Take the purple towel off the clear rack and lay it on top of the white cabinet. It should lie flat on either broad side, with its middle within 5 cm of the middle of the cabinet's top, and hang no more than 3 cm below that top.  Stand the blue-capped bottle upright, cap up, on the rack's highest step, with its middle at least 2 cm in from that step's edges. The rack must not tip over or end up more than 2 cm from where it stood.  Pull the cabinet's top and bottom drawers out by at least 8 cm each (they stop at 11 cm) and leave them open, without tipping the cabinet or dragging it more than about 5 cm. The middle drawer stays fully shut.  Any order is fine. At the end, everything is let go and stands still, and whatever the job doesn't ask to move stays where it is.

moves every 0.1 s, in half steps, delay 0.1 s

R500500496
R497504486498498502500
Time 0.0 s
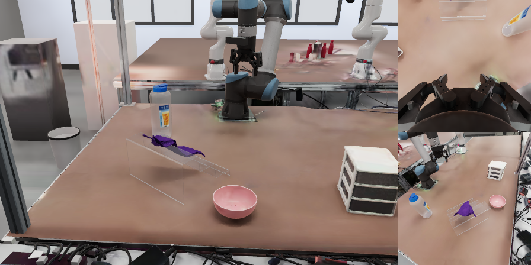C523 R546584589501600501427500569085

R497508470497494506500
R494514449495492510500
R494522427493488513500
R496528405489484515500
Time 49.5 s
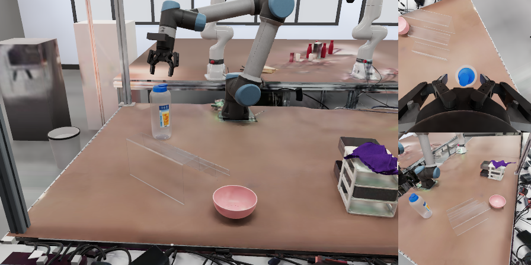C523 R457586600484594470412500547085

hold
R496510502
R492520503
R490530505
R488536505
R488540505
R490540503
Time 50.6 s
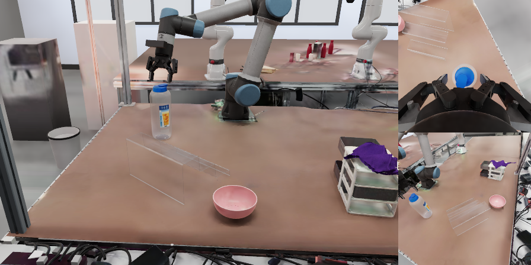C523 R455594601485594470412501547085

R498526502
R498526500
R498524500
R498520500
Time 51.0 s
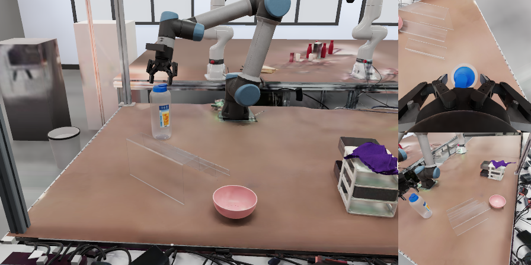C523 R455597601485594470412501547085

R498518500
R498516500
R498514500
R498510500500500502460
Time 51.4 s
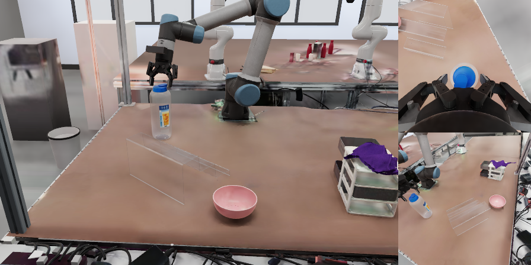C523 R455599601485594470412501547085

R498506500500500502460
R498504500500500502460
hold
R498500500500500500460
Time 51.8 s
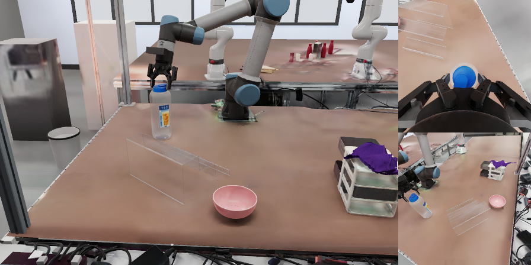C523 R455601601484594470412500547066

R498500500500500500460
R498500500500500500460
R500500500500500500460
R500500500500500500460
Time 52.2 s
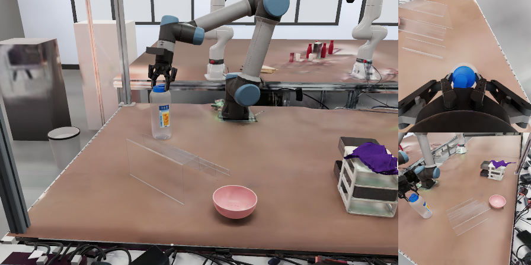C523 R455601601484594470412500547058

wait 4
R500496500
R500490500
R500480500
R500468500
R500470500
R498474500
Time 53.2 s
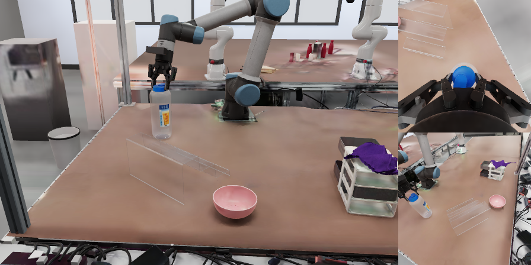C523 R455599601485594470412500547058

R498482500
R498486500
R498488500
R498490500
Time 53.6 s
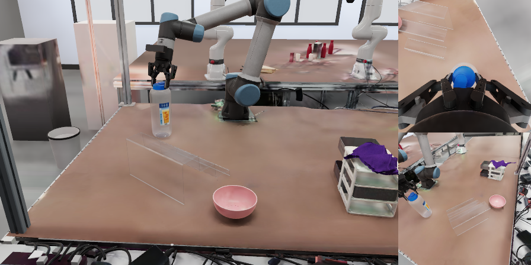C523 R455598601485594470412501547058

R498492500
R500494500
hold
hold
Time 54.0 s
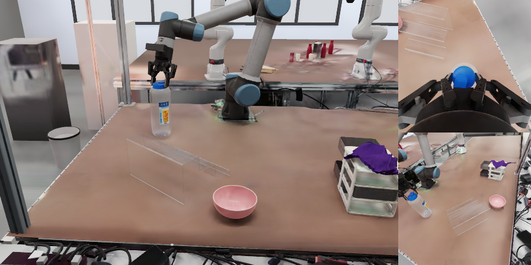C523 R455597601484594470412500547058

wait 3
R497494494
R490474471
R479446438
R473412397
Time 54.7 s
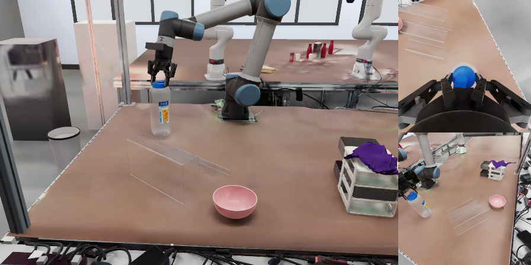C523 R455595600484594470412500547058

R470382357502500498490
R477358319
R490344290
R499378329
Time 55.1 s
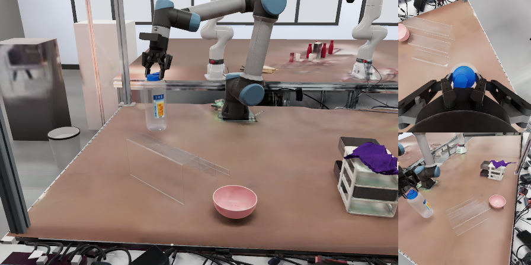C523 R451582585484594470412500547058

R513378320
R530384320
R540386319
R547398331498500500490
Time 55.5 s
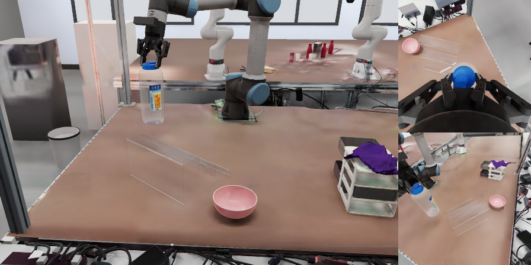C523 R452566563484594470412500547058

R542420365
R532450408
R521472446
R511488471
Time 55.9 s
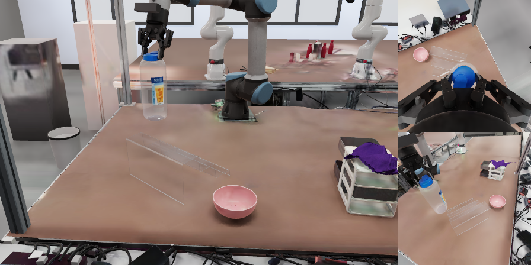C523 R457555546484594470412500547058

R505496486
R501500492
R500504496
R500504498
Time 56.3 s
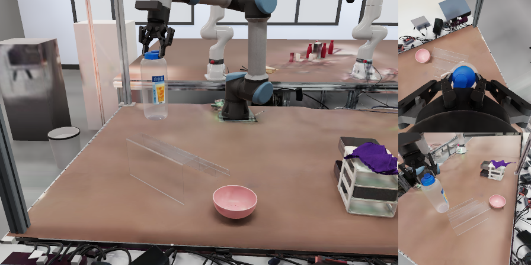C523 R458554544484594469412500547058

hold
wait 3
R498500478
R495502421
R497508347
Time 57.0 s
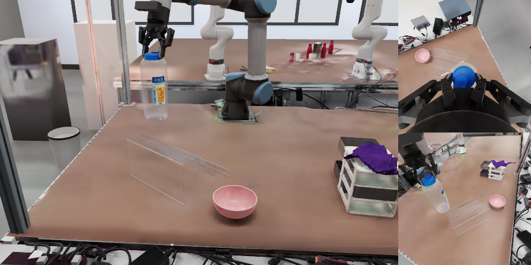C523 R457554542484594470412500547058

R507518282
R519528251
R521526299
R526526338
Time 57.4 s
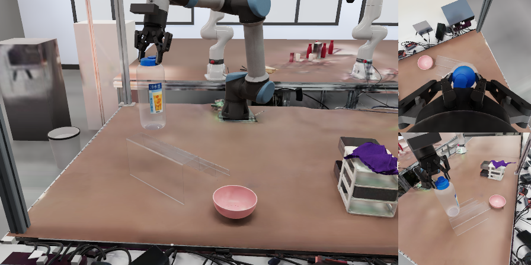C523 R457556521485594470412500547058

R519520397
R513512439
R507506468
R503502484
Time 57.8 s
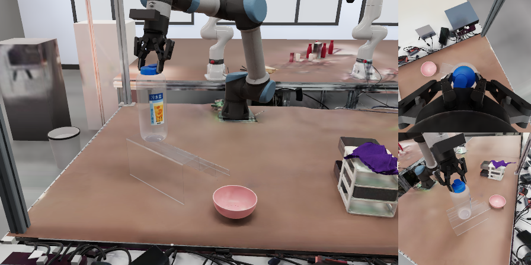C523 R460559505484594470412500547058

R503500492
hold
hold
hold
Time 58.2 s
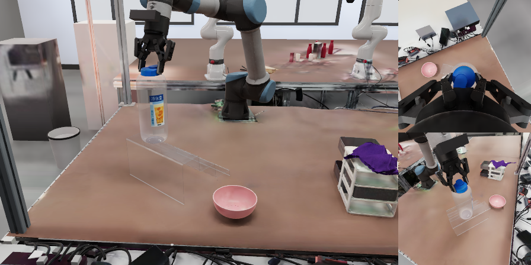C523 R460559504484594470412500547058

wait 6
R500502502
R500506502
R500508502
R500508502
R498508500
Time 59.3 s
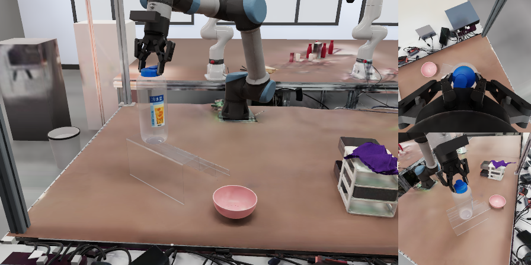C523 R460560504485594470412500547058

R498508500
R500506500
R500506498
R500506498
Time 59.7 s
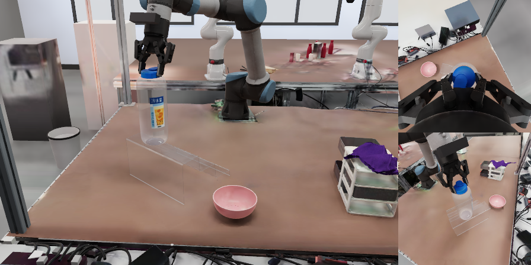C523 R460561504485594470412500547058

R500506498
R500506498
R500506498
R500506498
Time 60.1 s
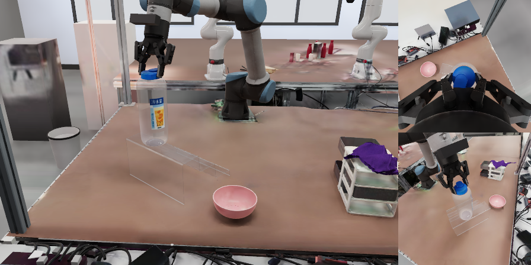C523 R460562504485594470412500547058

R500506498
R500506500
R500504500
hold
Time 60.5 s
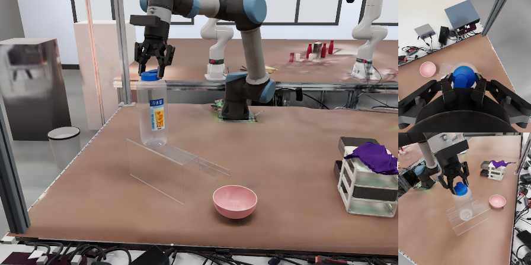C523 R460563504484594470412500547058

hold
hold
hold
R500502498500500500527
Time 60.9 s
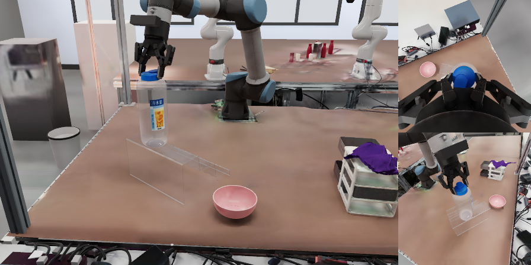C523 R460563504484594470412500547058

R500502498500500500527
R500502498502500500527
R500502498502500500527
R500502500502500500526
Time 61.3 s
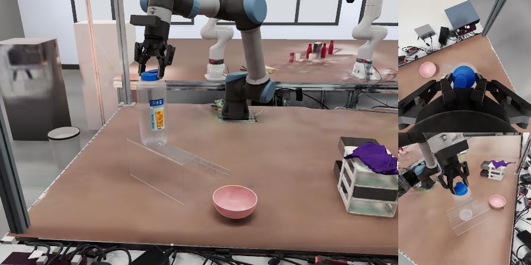C523 R460563504484594470412500547067

R500500498500500500510
hold
hold
hold
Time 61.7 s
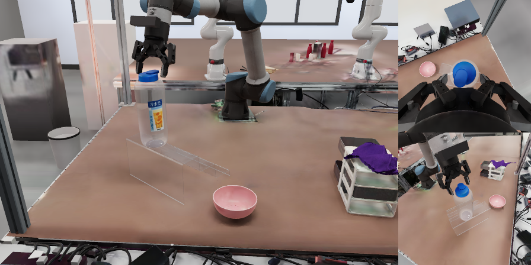C523 R460563504484594470412500547085

hold
hold
hold
hold
R500488500
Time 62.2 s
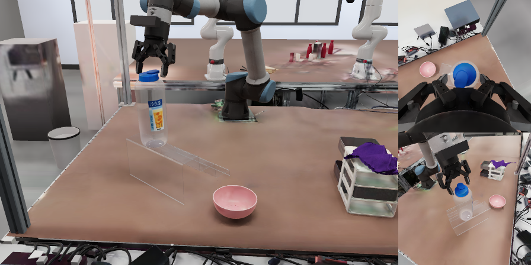C523 R460563504484594470412500547085

R500478502
R500468502
R500462502
R502458504
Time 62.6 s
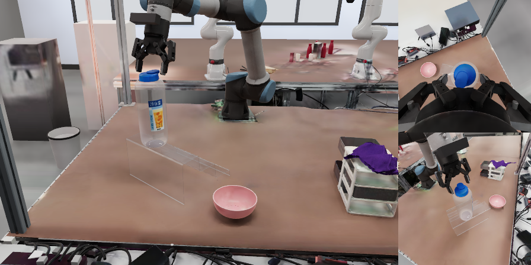C523 R460561504484594469412500547085

R502458504
R503458508
R505458510
R505458512
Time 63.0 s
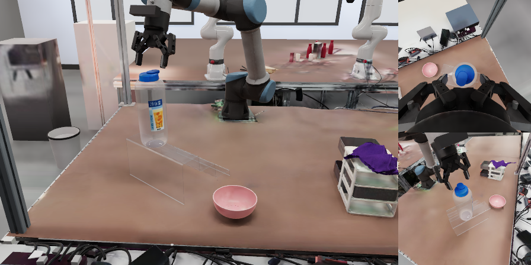C523 R461555504484594469412500547085

R507458515
R507454517
R507452517
R506452519
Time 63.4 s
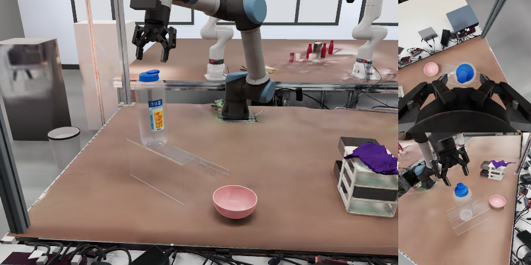C523 R461551505484594470412500547085

R506450519
R505462516
R505472512
R503480510
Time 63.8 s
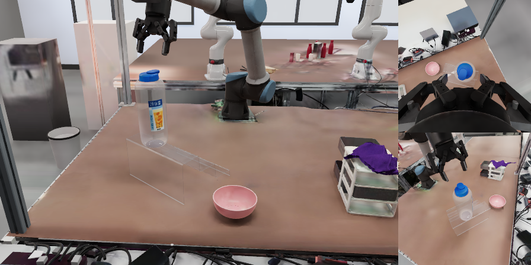C523 R462546506484594470412500547085

R501486508
R501490506
R499492506
R499494506
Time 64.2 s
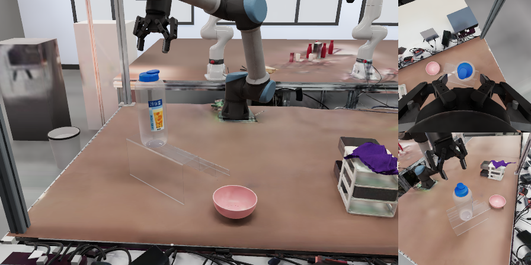C523 R462545507484594470412500547085

R500496504
hold
hold
hold
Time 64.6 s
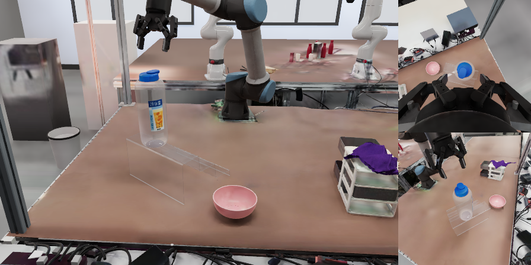C523 R462544508484594470412500547085

hold
hold
hold
hold
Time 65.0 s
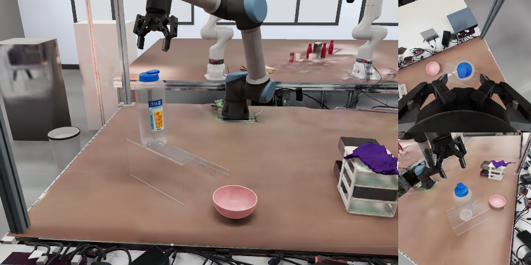C523 R462544508484594470412500547085

hold
hold
hold
hold
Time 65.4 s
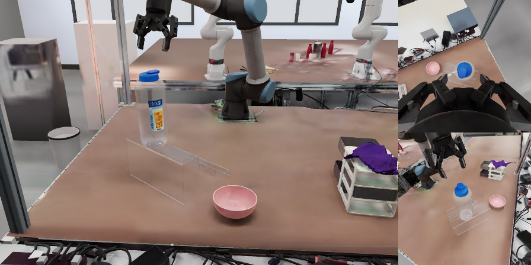C523 R462544508484594470412500547085

hold
hold
hold
hold
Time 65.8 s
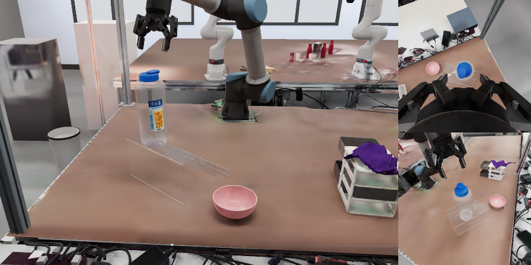C523 R462544508484594470412500547085

done
